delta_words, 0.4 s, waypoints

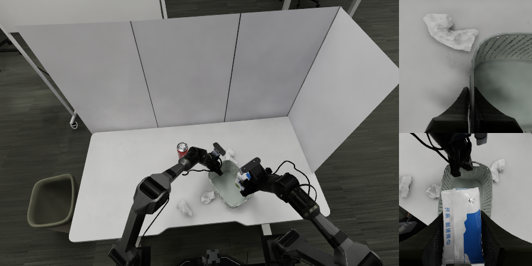R 165 814 339, -36 82 44, 77 0 64, 36. L 72 999 485, 43 89 16, 55 -12 -83, 2. Camera 1074, -2 82 57, 100 2 0

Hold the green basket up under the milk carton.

R tipaway 0 close 36 L left 1 up 27 cw 1 close 2
